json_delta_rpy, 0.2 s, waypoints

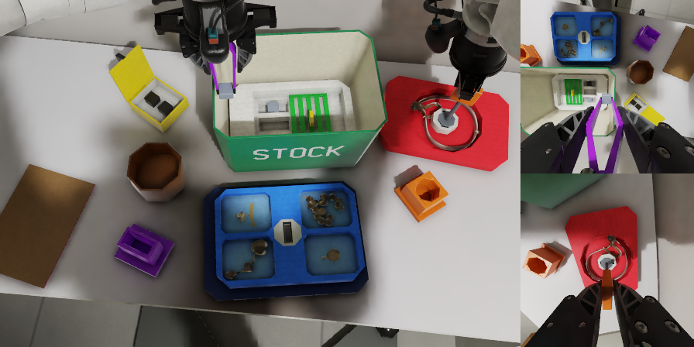R 555 -296 117, -5 -15 -99, 96 -30 0, 13. L 482 101 248, -1 0 -100, -16 99 0, 39. Camera 88 12 787, 39 4 -92, 9 -100 0

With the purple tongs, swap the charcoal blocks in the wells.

{"right": {"position": {"x": -0.1, "y": 0.0, "z": 0.0}, "rotation": {"roll": 0.0, "pitch": 0.1, "yaw": 0.1}, "grip": 0.00}, "left": {"position": {"x": -18.7, "y": 36.4, "z": 28.0}, "rotation": {"roll": -0.4, "pitch": -0.8, "yaw": -0.4}, "grip": 0.40}}
